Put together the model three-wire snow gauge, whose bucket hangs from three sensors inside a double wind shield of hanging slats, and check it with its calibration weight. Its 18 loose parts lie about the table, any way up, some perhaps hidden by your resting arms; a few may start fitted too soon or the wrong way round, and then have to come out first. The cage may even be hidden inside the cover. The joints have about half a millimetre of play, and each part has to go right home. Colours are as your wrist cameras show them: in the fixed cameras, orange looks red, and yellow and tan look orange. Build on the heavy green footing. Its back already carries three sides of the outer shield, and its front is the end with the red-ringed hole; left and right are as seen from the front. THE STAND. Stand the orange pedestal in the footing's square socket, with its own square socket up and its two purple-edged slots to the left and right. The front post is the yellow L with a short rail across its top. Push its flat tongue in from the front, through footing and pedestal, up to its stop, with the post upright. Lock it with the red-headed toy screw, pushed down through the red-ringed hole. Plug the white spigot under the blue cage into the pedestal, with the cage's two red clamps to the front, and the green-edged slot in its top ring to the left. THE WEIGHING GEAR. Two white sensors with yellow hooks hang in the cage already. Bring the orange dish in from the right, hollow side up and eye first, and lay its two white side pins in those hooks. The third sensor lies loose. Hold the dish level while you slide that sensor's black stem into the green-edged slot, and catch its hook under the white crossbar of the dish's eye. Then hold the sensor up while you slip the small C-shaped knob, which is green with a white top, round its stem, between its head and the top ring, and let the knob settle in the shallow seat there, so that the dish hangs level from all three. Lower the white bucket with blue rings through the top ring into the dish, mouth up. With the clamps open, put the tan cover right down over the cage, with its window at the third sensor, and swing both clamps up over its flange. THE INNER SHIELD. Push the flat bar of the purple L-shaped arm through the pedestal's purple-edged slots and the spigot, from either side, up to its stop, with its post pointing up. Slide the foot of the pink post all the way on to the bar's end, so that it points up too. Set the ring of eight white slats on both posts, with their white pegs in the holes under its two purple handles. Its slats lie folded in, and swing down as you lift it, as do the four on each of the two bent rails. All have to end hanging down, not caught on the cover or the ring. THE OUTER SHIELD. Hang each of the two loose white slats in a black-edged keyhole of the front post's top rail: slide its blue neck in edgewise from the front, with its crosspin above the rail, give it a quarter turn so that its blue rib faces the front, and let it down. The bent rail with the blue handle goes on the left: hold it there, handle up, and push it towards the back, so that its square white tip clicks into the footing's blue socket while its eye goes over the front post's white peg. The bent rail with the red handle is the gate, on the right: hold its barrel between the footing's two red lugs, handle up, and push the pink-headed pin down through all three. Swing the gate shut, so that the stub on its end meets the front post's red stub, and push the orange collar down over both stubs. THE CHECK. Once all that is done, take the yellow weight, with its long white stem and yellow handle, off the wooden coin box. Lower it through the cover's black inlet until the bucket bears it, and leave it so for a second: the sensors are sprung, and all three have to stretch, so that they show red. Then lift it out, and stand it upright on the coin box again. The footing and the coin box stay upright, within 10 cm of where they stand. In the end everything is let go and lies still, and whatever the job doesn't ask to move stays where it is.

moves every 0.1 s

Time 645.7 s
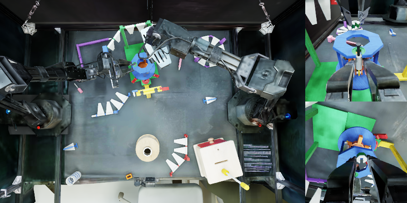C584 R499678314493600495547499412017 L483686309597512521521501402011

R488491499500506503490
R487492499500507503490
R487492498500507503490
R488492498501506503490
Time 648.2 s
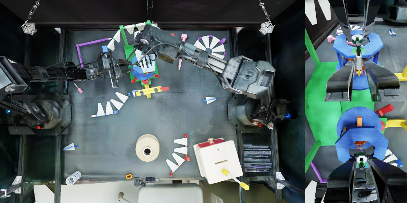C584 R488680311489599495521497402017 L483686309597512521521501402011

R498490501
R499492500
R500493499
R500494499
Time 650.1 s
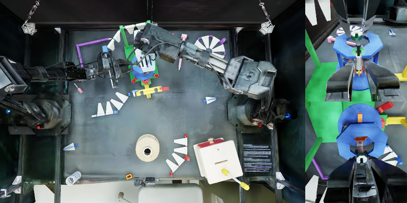C584 R488678311487599496521498402017 L483686309597512521521501402011

hold
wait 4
R499502500
R499503500
R498505500
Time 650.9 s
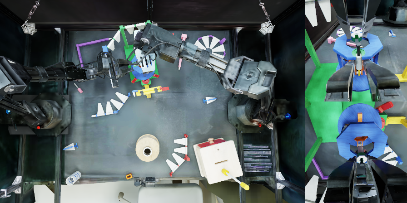C584 R488678311487599496521499402017 L483685309597511521521501402011

R498506499
R498507499500499499490
R498509498
R498510498
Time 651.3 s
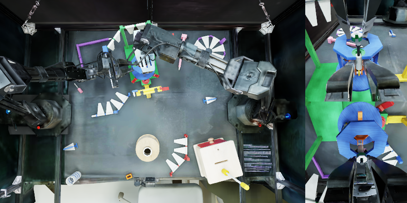C584 R487677310486599496522499402017 L483686309597512521521501402011

R498511499
R498511499
R499511500
R500512499
R500512499
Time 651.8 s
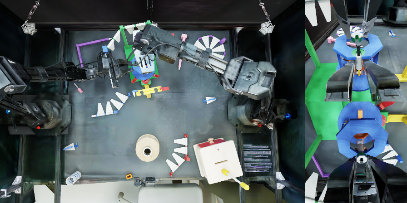C584 R486677310486599496522499402017 L483685309597512521521501402011

R500512500
R500510500
R500506500
R501504499
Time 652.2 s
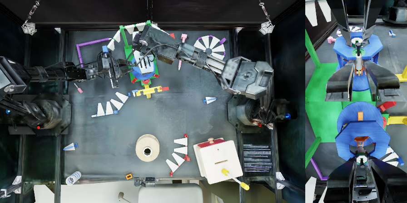C584 R486680310487599496522499402017 L483685309597512521521501402011

R501502499
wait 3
R501501499
hold
hold
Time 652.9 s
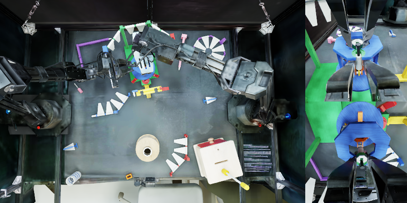C584 R486680310487599496522499402017 L483685309597512521521501402011

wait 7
R499500500
R497500500
R496500500
R495500500
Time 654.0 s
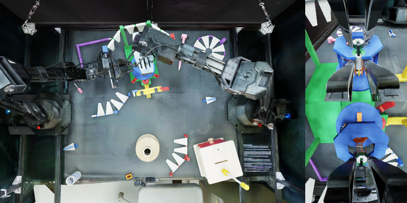C584 R486680310488599496522498403017 L483685309597512521521501402011

R493500499500499501490
R493499500
R494499499
R496500500
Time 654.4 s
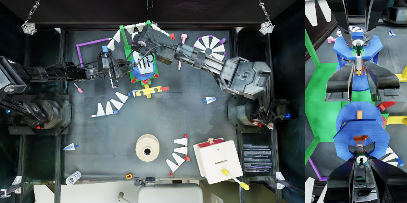C584 R486680310488599496523498403017 L483685309597512521521501402011

R496500500
R496500500
R496500500
R497500500
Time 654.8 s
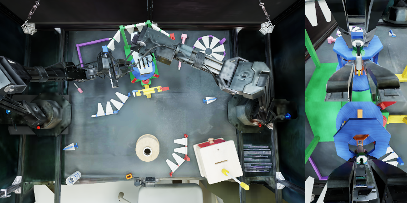C584 R485680310487599496523499403017 L483685309597512521521501402011

hold
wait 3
R500499499
R499499498
R499499498
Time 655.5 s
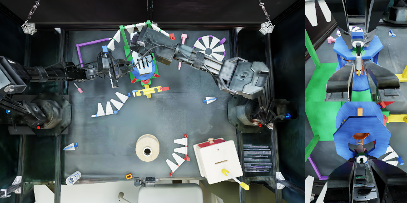C584 R485680310487599496523499403017 L483685309597512521521501402011

hold
hold
hold
hold
hold
hold
R500501500
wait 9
R498501500
R497500500
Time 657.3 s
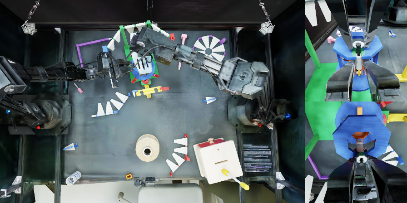C584 R484680309487599496523499403017 L483686309597512521521501402011

R497500500
R498500500
R497500501
R497500501
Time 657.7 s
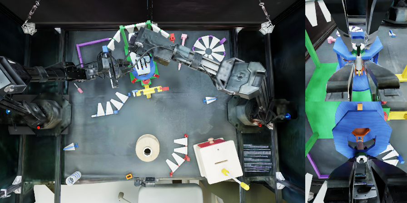C584 R483680309487599496523499403017 L483686309597512521521501402011

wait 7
R501501501
R502501501
R502501501
R501501501
hold
hold
R502501500
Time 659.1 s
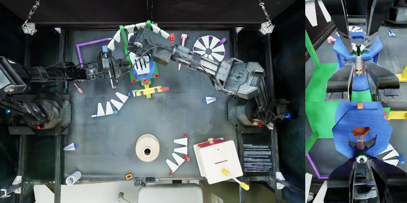C584 R483680309487599496523499403017 L483686309597512521521501402011

R502501501
R502500501
R502500501
R502500501
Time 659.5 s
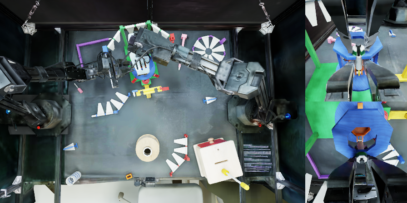C584 R482681309487599496523499403017 L483686309597512521521501402011

hold
hold
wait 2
R500500501500500499490
hold
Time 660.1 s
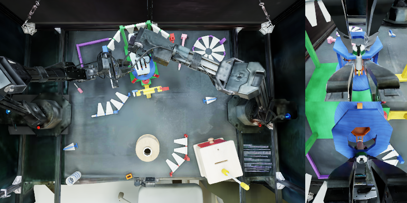C584 R483680309487599495523498403017 L483686309597512521521501402011

hold
R498501501
R498501501
hold
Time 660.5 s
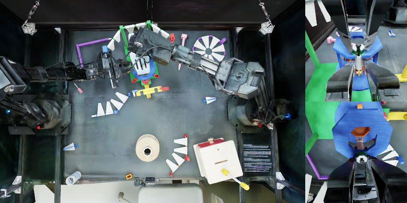C584 R483681309488599495523498403017 L483686309597512521521501402011

hold
hold
hold
R499500500500500500514
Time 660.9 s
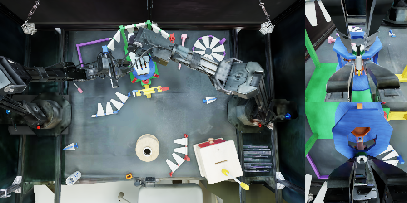C584 R483681309488599495523498403018 L483685309597512521521501402011

R499500500500500500514
R500500500500500500511
hold
hold
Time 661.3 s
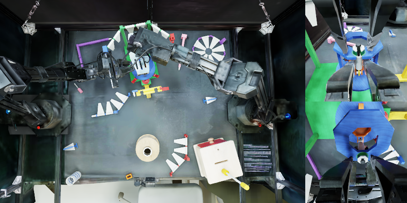C584 R483681309488599496523498403029 L483685309597512521521501402011

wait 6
L499503500500497501490
L500506501501495501490
L500505500501496501490
L499505499
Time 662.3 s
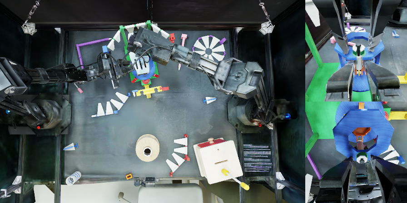C584 R483681310488599495523498403029 L483685309596511525525502403011

L499505498
L499505498
L499505498
L499505498
L500504498
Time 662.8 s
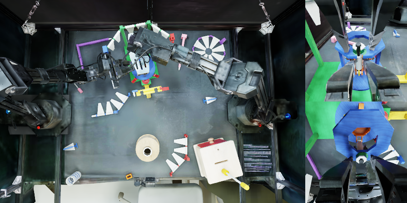C584 R483681309488599495523498403029 L483686309596511526526502403011

L500503499
L500502499
L500502499
L500502499
hold
L500502499
L500502499
hold
L501502499
L503503498
L502502498
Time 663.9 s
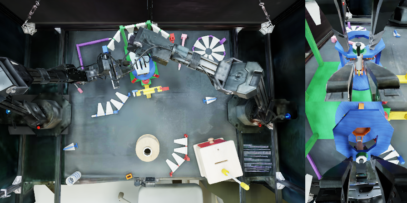C584 R483681309488599495523498403029 L483686309596511526526502404011

L502502498
L502501498
L500501499
L500501498
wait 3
L500501498499502501490
L499501496499503502490
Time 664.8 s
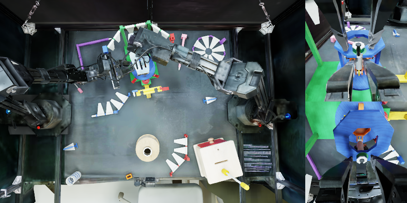C584 R483681309488599495523498403030 L483687309596512525525502403011

L499502497
L499501498
L500502500
hold
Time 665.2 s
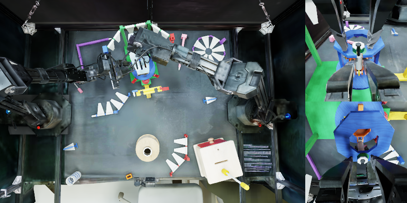C584 R483681309488599495523498403030 L483686309596512524524503403011

hold
hold
hold
hold
hold
hold
hold
hold
L499501499
L498501499
L499502499
hold
L500501500
L500501501
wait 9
L500500500
hold
hold
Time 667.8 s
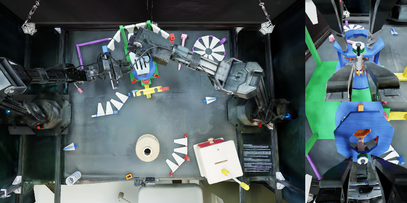C584 R483681309488599495523498403030 L483686308596513524524503403011

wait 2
L500499500
L500497500
L500497500
L500497500
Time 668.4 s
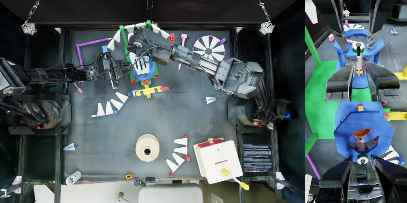C584 R483681309488599495523498403030 L482686308596514524524502403011

L500497500
L500498500
L500498500
L500498500
L500498500
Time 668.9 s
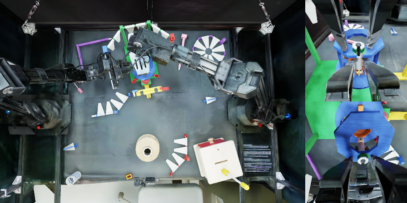C584 R483681309488599495523498403030 L482686308596514524524502403011

L500498500
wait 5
L500498500
L500497500
L500497500
L500498500
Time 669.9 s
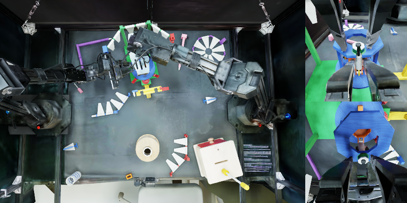C584 R483681309488599495523498403030 L482686308596514523523502403011

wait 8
L499501500
L499502500
L498503500
L498503500
L497504500
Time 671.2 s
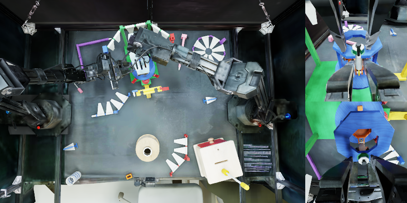C584 R483681309488599495523498403030 L482686308596513523523502403011

L498503500
L498503501
L499504500
L499503501
L499503501
L499502501
L499502501
L499502501
L500502501
L500502501
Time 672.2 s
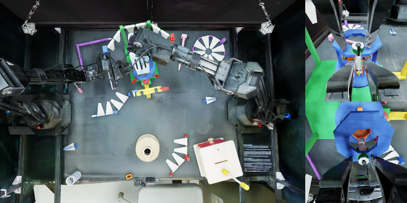C584 R483681309488599495523498403030 L482686308596513523523502403011

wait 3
L501500500
L501499500
L501499501
L502499501
L502499501
L502499501
hold
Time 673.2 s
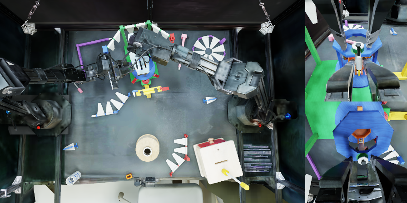C584 R483681309488599495523498403030 L482686308596513523523502403011

L501498501
hold
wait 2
L500498500
L500498501
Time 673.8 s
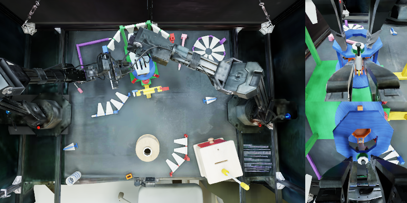C584 R483681309488599495523498403030 L482686308596514523523502403011

L500497501
L500497500
L500498500
L500498501
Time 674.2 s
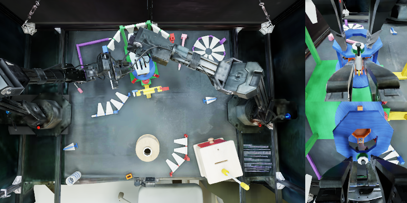C584 R483681309488599495523498403030 L482686308596514523523502403011

L500498501
L500497501
L500497501
L500498501
L501497500
L501497500
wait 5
L501499501
L501500502
hold
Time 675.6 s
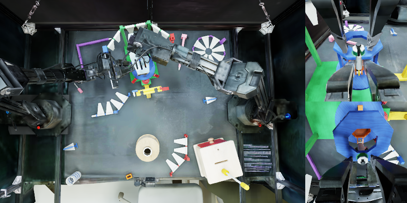C584 R483681309488599495523498403030 L482685308596514523523502403011

hold
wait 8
L499502500
L499504500
L499505500
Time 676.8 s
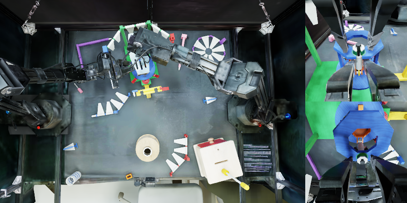C584 R483681309488599495523498403030 L482686309596514523523502403011

L500505499
L500503499
hold
hold
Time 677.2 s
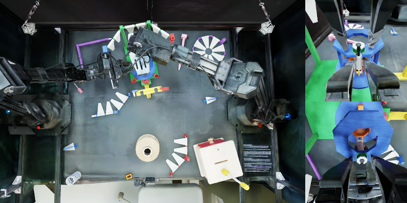C584 R483681309488599495523498403030 L482687309596514523523501403011

hold
L500501499501501500514
L500500499501501500514
L500500499500501500510
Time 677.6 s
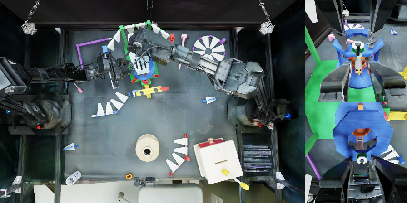C584 R483681309488599495523498403030 L482687309596514523523502403022

hold
hold
hold
hold
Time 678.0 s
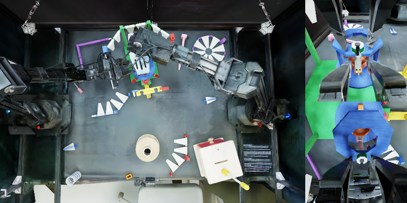C584 R483681309488599495523498403030 L482687308596514523523502403023

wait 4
R501494500 L495498499
R502488500500499500500 L489498498
R502483500 L485497497
R502481500501498501500 L483497496
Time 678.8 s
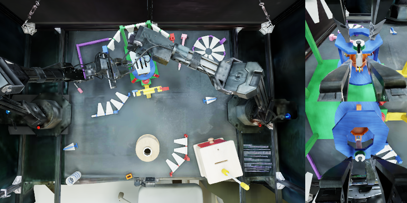C584 R484678309489599495524498403030 L480686309597513523523502403023

R503479501501498502500 L482498494
R502481501501498502500 L485498495
R503480501502495503500 L490499490501501502500
R505480500503492503500 L493501485502502505500
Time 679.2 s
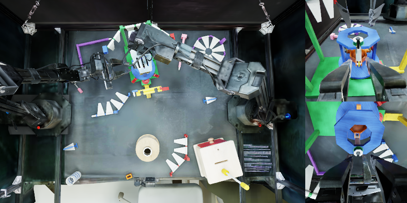C584 R485673308488599495529499404030 L476685307596514523523503403023

R507479499503491503500 L494502481502503506500
R508482499503491502500 L495503478503504507500
R506487499502493501500 L496504482503503506500
R506490499502494501500 L499504482503504505506
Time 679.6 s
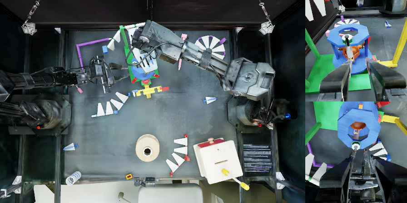C584 R486667308486599497538502408030 L475686302596520520519507402024

R507491499502494501500 L502505482503504506506
R507491499502493501500 L504504481504504506500
R506491499502493501500 L505504479504505506500
R506491499503493501500 L506504480504505506500
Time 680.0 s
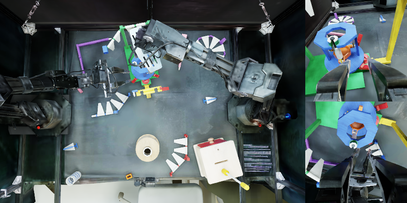C584 R488664307485599497546505411030 L477687297595525517514512402028

R506491499503493501500 L506504481504504507500
R504493499502495501500 L504502487503503505500
R505495499502495501500 L504500486503503504500
R505494498502494501500 L504500486503504504500
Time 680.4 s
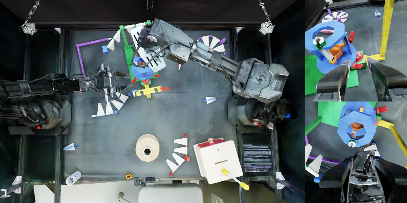C584 R490662307484599499552507415030 L478688292594531514510515402028

R505493498502494501500 L506499482504505504500
R506493498502493501500 L506500481504505504500
R506494498502493501500 L506499481504505504500
R506493498502493501500 L506499482504504504500
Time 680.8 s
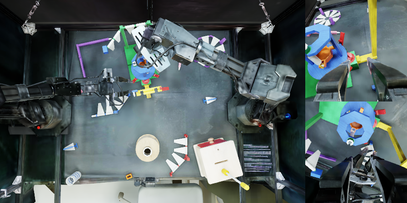C584 R492659306483598499559510420030 L480689286593536511504519402028

R505494498502495500500 L505499485504504504500
R505495498502495500500 L504499484503504504507
R506496498502494500500 L503498484503504504507
R506495498502494501500 L503498481503505504500
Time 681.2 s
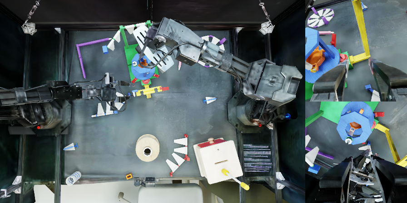C584 R493657305482598500564512424030 L481689281591541508499522402034

R506495498502493501500 L502498480504505504500
R506495497503493501500 L502498481504505504500
R506495497503494500500 L502499481503505504500
R505495498502494500500 L503498482503505503500
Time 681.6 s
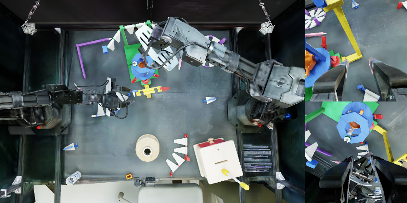C584 R495654305480598502569515429030 L481689275589546505492525404035

R505496498502494500500 L501498482503505503500
R506497497502494500500 L500498481503505503500
R506497497502494500500 L500498481503505504500
R506497498503493501500 L499498480503505504500
